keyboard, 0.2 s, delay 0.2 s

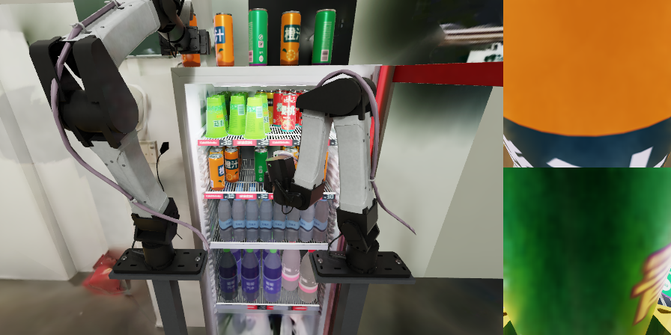R 94 337 717, 7 19 98, 100 3 -8, 54. L -183 -66 767, 3 23 97, 100 -1 -3, 79. Camera 428, 0 38 92, 100 1 0

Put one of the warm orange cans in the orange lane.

R> f4 w26 x41 L> w1 x40
